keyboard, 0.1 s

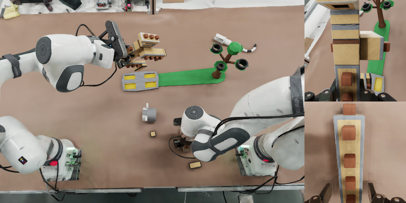R 173 1011 105, 4 96 -28, 99 0 13, 59. L -100 636 455, 52 72 46, 33 33 -89, 31. Camera 1032, -1 94 35, 100 1 0

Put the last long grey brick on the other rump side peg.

L> x31
